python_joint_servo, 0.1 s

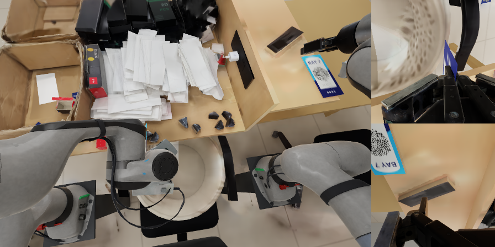R joints -2 -63 -8 -158 -5 125 -6, 349 -507 395, 48 -1 -87, -1 100 -2, 88. L joints -79 -4 -1 -152 20 132 -88, 109 116 86, 20 28 -94, 8 95 30, 2. Camera -12 0 852, 33 -9 -94, -15 -99 5
right.servo_j([-0.038, -1.108, -0.132, -2.766, -0.086, 2.179, -0.108])
right.gripper.move(0.088)
left.servo_j([-1.371, -0.077, -0.019, -2.660, 0.350, 2.304, -1.540])
left.gripper.move(0.002)

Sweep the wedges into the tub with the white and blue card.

left.servo_j([-1.352, -0.167, 0.013, -2.780, 0.485, 2.428, -1.357])
left.gripper.move(0.000)
